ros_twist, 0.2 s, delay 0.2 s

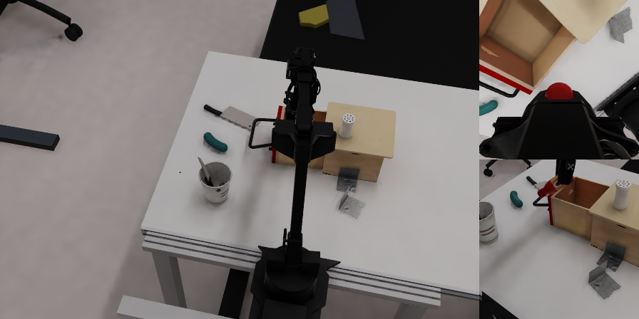R 324 44 162, -30 3 -95, -71 -67 20, 27. Camera -529 -17 1118, 60 13 -79, 21 -98 -1

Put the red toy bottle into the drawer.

twist: {linear: {x: 0.060, y: -0.019, z: -0.001}, angular: {x: -0.11, y: -0.26, z: -0.65}}
gripper: {position: 0.000}
